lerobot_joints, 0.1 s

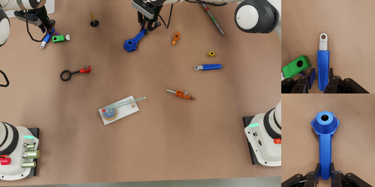R joints 17 61 25 -71 5 126 -108, 542 -45 16, -31 34 -89, 70 72 3, 24. L joints -37 34 27 -113 -19 132 -152, 556 448 41, -13 5 -99, 40 92 0, 33. Camera -185 -6 1067, 34 0 -94, -5 -100 -2
{"right_j1.pos": 17.4, "right_j2.pos": 61.3, "right_j3.pos": 24.9, "right_j4.pos": -71.4, "right_j5.pos": 5.4, "right_j6.pos": 125.9, "right_j7.pos": -107.7, "right_grip.pos": 27, "left_j1.pos": -37.3, "left_j2.pos": 34.1, "left_j3.pos": 27.0, "left_j4.pos": -112.9, "left_j5.pos": -19.3, "left_j6.pos": 131.6, "left_j7.pos": -152.4, "left_grip.pos": 37}

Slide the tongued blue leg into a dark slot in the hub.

{"right_j1.pos": 14.4, "right_j2.pos": 51.3, "right_j3.pos": 25.2, "right_j4.pos": -89.9, "right_j5.pos": 9.0, "right_j6.pos": 136.3, "right_j7.pos": -101.7, "right_grip.pos": 0, "left_j1.pos": -39.1, "left_j2.pos": 34.7, "left_j3.pos": 29.0, "left_j4.pos": -114.0, "left_j5.pos": -22.1, "left_j6.pos": 132.9, "left_j7.pos": -149.6, "left_grip.pos": 37}
